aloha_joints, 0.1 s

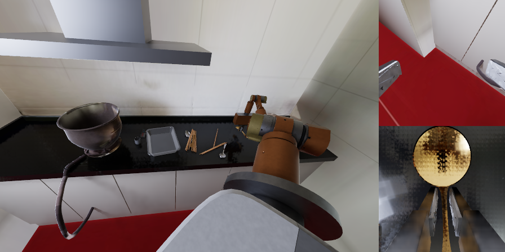R joints 92 -46 -23 -58 27 108 -14, 341 -973 56, 0 1 -100, -65 -76 0, 11. L joints 71 99 -94 -83 10 44 -17, 668 448 -88, 76 -2 -65, 1 -100 3, 84. Base. Head -47 38. Camera 101 -40 681, 52 -61 -59, -72 -69 7
[1.241, 1.730, -1.649, -1.441, 0.172, 0.775, -0.298, 1.00, 1.601, -0.797, -0.403, -1.020, 0.465, 1.892, -0.236, 0.13, 0.000, 0.000, 0.000, -0.815, 0.660]

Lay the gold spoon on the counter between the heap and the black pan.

[1.241, 1.730, -1.649, -1.441, 0.172, 0.775, -0.298, 1.00, 1.565, -0.756, -0.320, -0.881, 0.433, 1.821, -0.212, 0.00, 0.000, 0.000, 0.000, -0.815, 0.660]
